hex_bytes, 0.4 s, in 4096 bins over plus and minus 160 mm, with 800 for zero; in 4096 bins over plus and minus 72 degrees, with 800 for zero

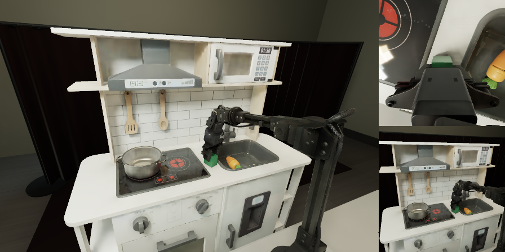R 82 319 519, -9 99 11, 75 0 66, 26. Camera 354, 1 38 93, 100 -3 0

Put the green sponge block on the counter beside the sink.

8087FE8037FB81D7FE418
